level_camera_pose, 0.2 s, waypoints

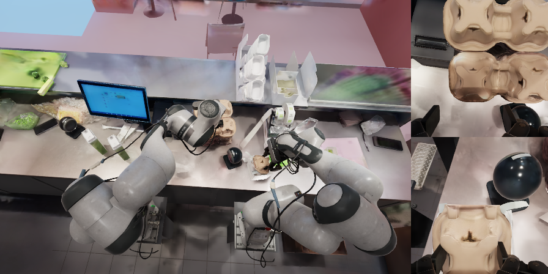R 340 1107 431, -48 88 -5, -11 0 99, 67. L 25 932 546, 1 94 33, 99 -5 12, 81. Camera 1250, 1 88 47, 100 -2 0
R585777358452588495489500599067 L506733387501594533599495512081

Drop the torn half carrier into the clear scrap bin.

R586777358453588495489500599066 L506733387501594533599495512082
